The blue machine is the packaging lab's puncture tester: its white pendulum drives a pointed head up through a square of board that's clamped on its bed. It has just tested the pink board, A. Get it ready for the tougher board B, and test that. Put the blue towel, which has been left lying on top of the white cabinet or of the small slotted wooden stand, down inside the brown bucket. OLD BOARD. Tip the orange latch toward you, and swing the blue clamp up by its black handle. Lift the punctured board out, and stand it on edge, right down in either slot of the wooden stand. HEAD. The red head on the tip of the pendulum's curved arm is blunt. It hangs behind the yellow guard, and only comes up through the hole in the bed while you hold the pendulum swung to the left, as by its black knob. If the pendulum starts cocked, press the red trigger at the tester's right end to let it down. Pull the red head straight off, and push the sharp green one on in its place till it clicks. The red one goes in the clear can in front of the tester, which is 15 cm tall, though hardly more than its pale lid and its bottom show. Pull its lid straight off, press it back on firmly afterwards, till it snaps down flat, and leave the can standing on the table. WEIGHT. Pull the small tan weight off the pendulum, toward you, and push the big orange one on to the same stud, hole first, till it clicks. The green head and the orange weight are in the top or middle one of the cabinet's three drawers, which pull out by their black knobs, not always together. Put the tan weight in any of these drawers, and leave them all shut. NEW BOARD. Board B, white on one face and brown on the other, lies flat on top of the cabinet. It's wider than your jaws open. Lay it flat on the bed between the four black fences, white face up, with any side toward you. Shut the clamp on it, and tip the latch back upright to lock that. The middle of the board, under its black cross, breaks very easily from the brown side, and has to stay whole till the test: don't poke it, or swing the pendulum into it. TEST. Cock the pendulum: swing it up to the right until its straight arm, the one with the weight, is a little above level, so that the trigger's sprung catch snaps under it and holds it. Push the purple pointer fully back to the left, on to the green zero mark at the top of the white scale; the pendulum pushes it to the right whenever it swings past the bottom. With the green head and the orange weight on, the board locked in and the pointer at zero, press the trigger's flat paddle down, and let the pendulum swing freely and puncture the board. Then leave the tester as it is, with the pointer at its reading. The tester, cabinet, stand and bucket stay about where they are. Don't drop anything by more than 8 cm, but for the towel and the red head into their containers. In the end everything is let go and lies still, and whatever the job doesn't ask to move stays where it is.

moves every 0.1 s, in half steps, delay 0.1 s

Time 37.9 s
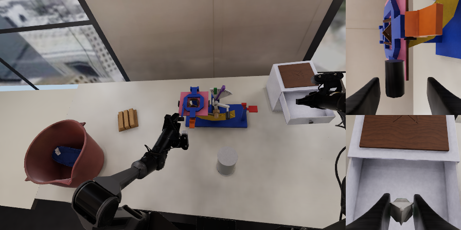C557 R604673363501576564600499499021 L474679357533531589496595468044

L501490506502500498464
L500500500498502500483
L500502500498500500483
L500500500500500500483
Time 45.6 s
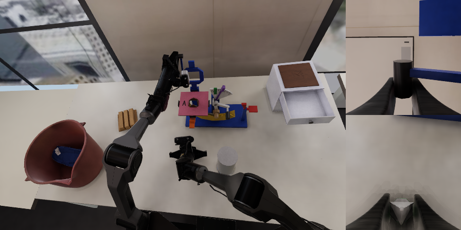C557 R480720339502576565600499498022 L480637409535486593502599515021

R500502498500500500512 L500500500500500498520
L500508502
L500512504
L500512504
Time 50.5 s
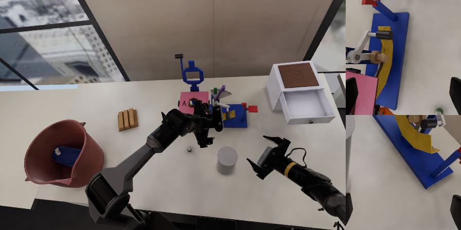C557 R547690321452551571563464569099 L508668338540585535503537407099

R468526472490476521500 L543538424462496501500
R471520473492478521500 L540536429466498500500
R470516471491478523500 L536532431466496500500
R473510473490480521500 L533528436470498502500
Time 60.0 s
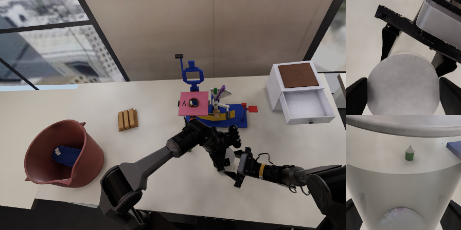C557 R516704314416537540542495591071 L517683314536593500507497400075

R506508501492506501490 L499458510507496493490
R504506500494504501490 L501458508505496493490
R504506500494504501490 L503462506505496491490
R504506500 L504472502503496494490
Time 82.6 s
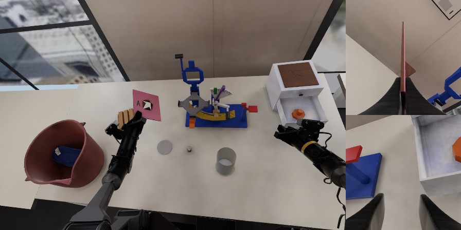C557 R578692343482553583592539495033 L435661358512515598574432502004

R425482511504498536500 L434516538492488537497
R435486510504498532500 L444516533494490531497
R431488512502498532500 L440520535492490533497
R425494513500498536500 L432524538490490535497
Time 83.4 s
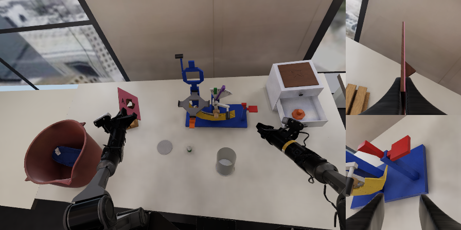C557 R557691346465545582574567495033 L415665367494522597591462514004

R429482529504498534500 L439538531486494532497
R423480531504498536500 L435542532482494534497
R429480529506498532500 L439538529483494530497
R436478524506500530500 L445542527485496526497
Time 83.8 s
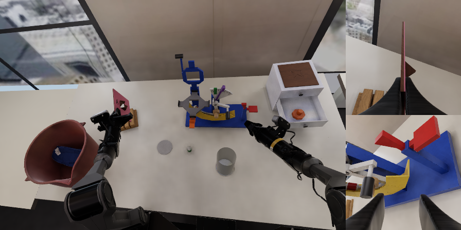C557 R545691350458538582561579495033 L405671371487528595596481519004

R446478519505500526500 L452544522487496522497
R452480518505500524500 L458542519488498520497
R458482515504500520500 L464534518490498517497
R469484512506500515500 L474520517495498511497
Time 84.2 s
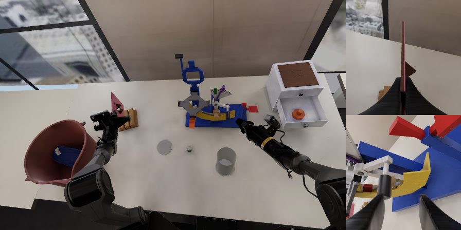C557 R538690352454533583551586495033 L399677373483533593598493520004

R475484509505500511500 L482518514497498506497
R479484509505500509500 L487518512
R479484509505498509500 L489518509
R479484507505498509500 L489518509
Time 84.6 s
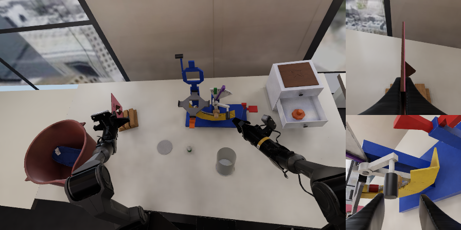C557 R534689353453530583546589494033 L396681375482535592598499520004

R479484507505498509500 L491520507
R479484507505500509500 L491524505498498502497
R481484506505500507500 L493522505
R487484506505500505500 L492520503
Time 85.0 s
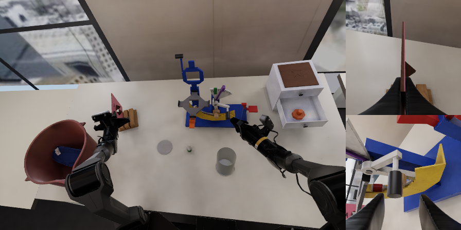C557 R532689353452528583543590494033 L395683375481534592598500520004

R491486505504498503500 L494516501
R491486505504498503500 L496514500
R493486505504498503500 L496514500
R493488505 L496514500
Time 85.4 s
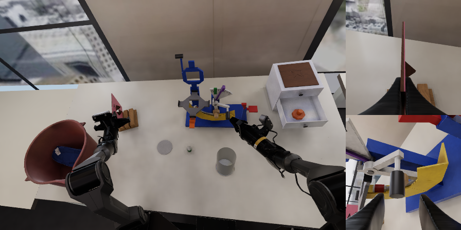C557 R531689354452527583542591494033 L395683376481534592598501520004

R492490503 L496512500
R494494501 L498508500
R496498500
hold
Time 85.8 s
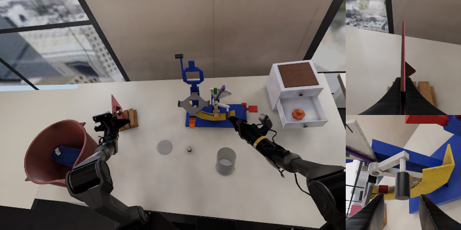C557 R531687354451525584541591496033 L395685376480535592598500521004

hold
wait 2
R490504517 L502506502
R482508532 L506514501
R480512537 L506520501
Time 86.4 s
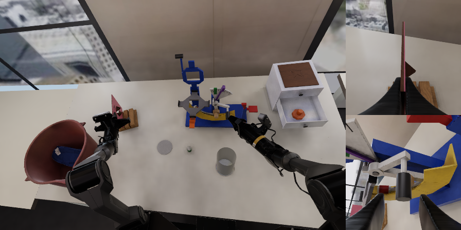C557 R529687356451525583540591497033 L394685376480535592598500521004

R484514534 L504522500
R491514525 L506522501
R494512519 L506528499
R497510512 L506540499
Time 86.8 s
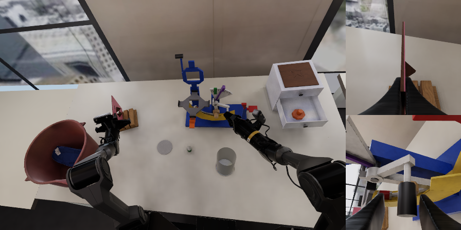C557 R526689361450524583540592498033 L394687376479533592598500522004

R499510510 L506552497496502497497
R503508506 L507550495492502497497
R504508503 L507550491487502495497
R504506502 L505544489485500496497
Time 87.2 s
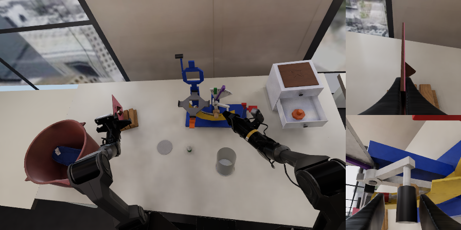C557 R525689362450524583540592498033 L394690377480530593598500521004

R504506502 L505520495492500499497
R504506502498502498467 L506510497
R504506502498502498467 L504508498
R502502500500500498482 L502508498
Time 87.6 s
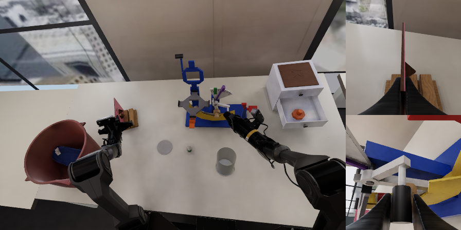C557 R526690362451525583540592496019 L394693376480533592598500521004

R502500500500500498482 L502508498
R502500500500500498482 L502508498
R492516501 L502508498
R482530502 L502508498
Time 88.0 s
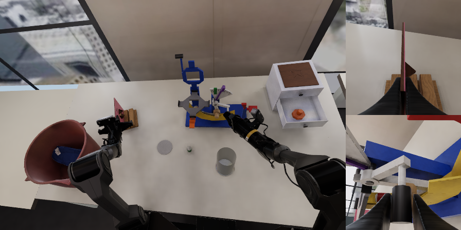C557 R525690362451525583540591496019 L395693376480533592598500521004

R470536504 L502506498
R466532504 L502506498
R468524502 L502504498
R470516502 L502504498
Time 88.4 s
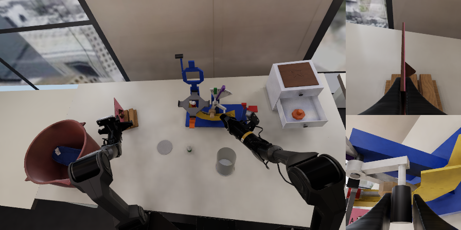C557 R521695363451526583542591496019 L395693376480533592598500521004

R474510501 L502504498
R476506501 L502504500
R478504501 L502504500
R478504499500498504490 L502504498
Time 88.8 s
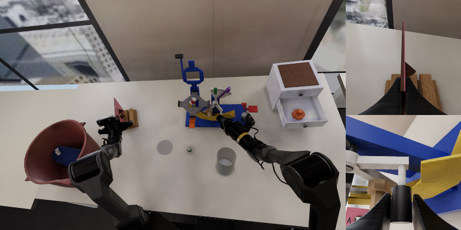C557 R518697363451526583542590496019 L395693376480533592598500521004

R475502497 L502504498
R477500497502496504490
R481500496
R485498496
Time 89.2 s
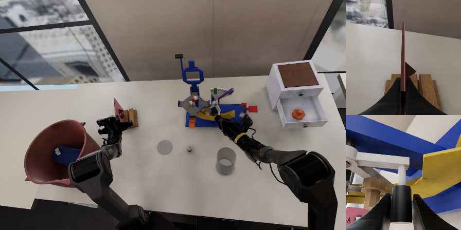C557 R516698364451526583542591496019 L395693376480533592598500521004

R487498495
R487498495
R489498495
R491498495
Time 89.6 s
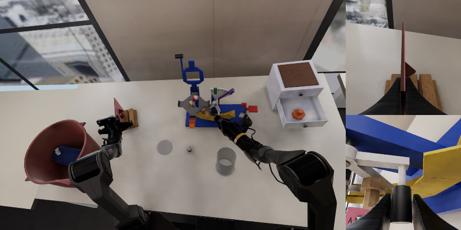C557 R516698364451525583541591496019 L395693376480533592598500521004

R491498495
R494498497
R494498497
R494498497
R494498497
R496498497
R496498497
R496498497
R496498497
R496498497
R496498497
R496498498
R496498498
R496498498
R498500498
R498498498
R498498498
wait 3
L500500500500500500527
L500500500500500500527
